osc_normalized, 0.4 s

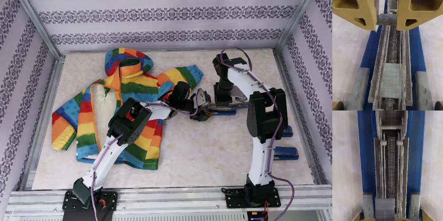R 392 -223 62, 1 -1 -100, -100 2 -1, 10. L 389 -184 11, 4 -93 -38, -100 -4 0, 59. Camera -150 8 953, 49 1 -87, -2 -100 -1

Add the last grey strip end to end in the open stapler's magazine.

[0.001, -0.002, -0.002, 0.000, 0.000, 0.000, 1.00, 0.000, 0.000, 0.000, 0.000, 0.000, 0.000, 0.06]
